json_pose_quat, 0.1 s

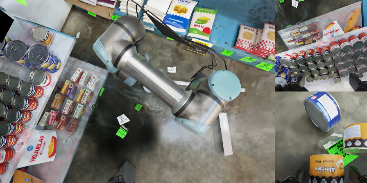R 465 -259 34, -6 -34 -94, -98 18 0, 87. L 373 367 918, 47 1 -88, -1 100 0, 88. Camera 153 -4 1340, 11 -13 -99, -77 -64 0
{"right": {"position": [0.465, -0.259, 0.034], "rotation": [0.134, 0.632, -0.755, 0.111], "gripper": 0.087}, "left": {"position": [0.373, 0.367, 0.918], "rotation": [0.245, -0.003, 0.970, 0.002], "gripper": 0.088}}

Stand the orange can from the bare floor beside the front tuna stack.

{"right": {"position": [0.464, -0.261, 0.030], "rotation": [0.135, 0.631, -0.756, 0.112]}}
